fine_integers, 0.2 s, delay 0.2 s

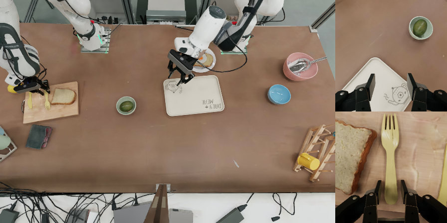R 405 -774 29, 17 5 -98, 31 -95 0, 38. L 460 52 287, 28 -40 -87, -69 -71 11, 56. Camera 884 8 1035, -33 1 -95, 0 100 1
40528,-77433,2927,-30646,-4875,-2728,3810,45977,5233,28738,26022,-10105,6030,5582

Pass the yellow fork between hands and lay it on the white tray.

40470,-77418,3053,-30623,-4866,-2610,24,45972,5224,28742,26017,-10108,6027,5555
